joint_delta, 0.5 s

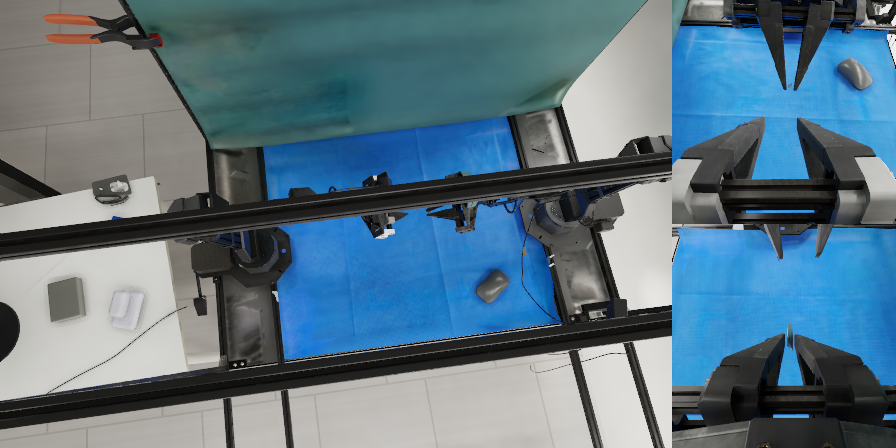R joints 0 -15 35 -3 14 3, 5 -32 252, 1 83 -56, 100 -1 1, 4. L joints 2 -22 35 -1 17 1, 14 51 290, 3 -86 -51, -100 -4 1, 28. Camera -309 268 1396, 26 -4 -96, -13 -99 0

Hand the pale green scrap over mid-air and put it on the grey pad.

R503535464507477497496 L484541483492470513501
